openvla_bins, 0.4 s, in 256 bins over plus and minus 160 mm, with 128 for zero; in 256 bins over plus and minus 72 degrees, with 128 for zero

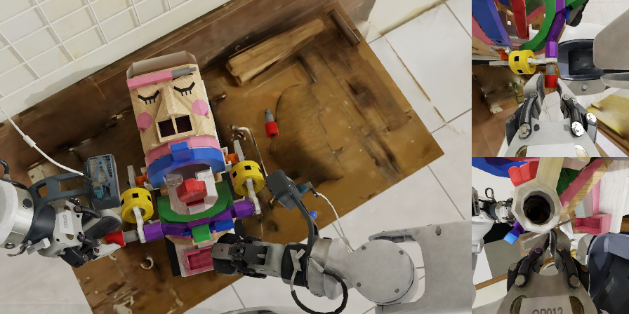R -30 136 905, -91 -8 41, 37 32 87, 0. L -174 117 884, 66 26 71, 25 81 -53, 23. Camera 1114, 0 -26 -97

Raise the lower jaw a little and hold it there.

128 128 128 128 128 128 0 131 130 129 132 127 129 16
